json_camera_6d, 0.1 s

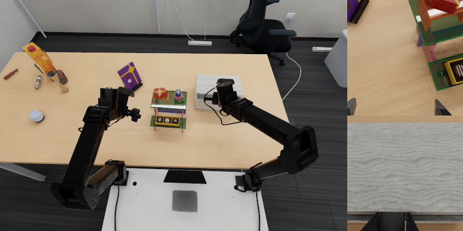R 236 -97 933, 7 -34 94, 100 6 -5, 22. L -200 -26 852, 24 -13 96, 93 31 -19, 70. Camera 905, -2 -51 -86
{"right": {"position": [0.236, -0.097, 0.933], "rotation": [0.042, -0.939, -0.342, 0.997, 0.064, -0.053], "gripper": 0.022}, "left": {"position": [-0.200, -0.026, 0.852], "rotation": [0.269, -0.944, -0.194, 0.933, 0.305, -0.192], "gripper": 0.070}}

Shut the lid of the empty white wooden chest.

{"right": {"position": [0.235, -0.082, 0.950], "rotation": [0.042, -0.950, -0.309, 0.997, 0.062, -0.055], "gripper": 0.017}, "left": {"position": [-0.200, -0.026, 0.852], "rotation": [0.267, -0.944, -0.193, 0.933, 0.304, -0.192], "gripper": 0.071}}
